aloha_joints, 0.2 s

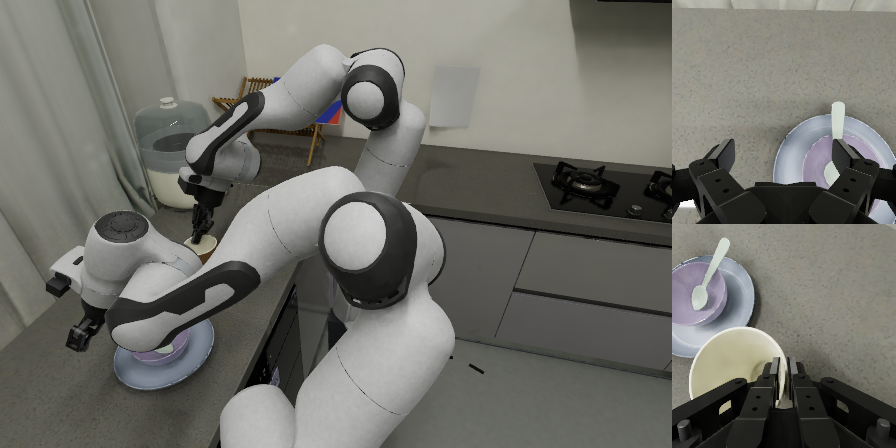R joints -7 -18 6 -153 48 143 -126, 454 -253 176, 29 41 -87, 70 -71 -11, 7. L joints 40 -43 -71 -149 -54 151 -36, 464 98 203, 50 0 -86, 0 -100 0, 85. Camera -114 472 816, 18 -79 -58, -97 -22 0
[0.702, -0.744, -1.248, -2.598, -0.942, 2.635, -0.626, 1.00, -0.118, -0.310, 0.103, -2.667, 0.831, 2.496, -2.195, 0.09]

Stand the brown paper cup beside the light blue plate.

[0.702, -0.744, -1.248, -2.598, -0.942, 2.635, -0.626, 1.00, -0.087, -0.238, 0.095, -2.681, 0.928, 2.586, -2.302, 0.00]
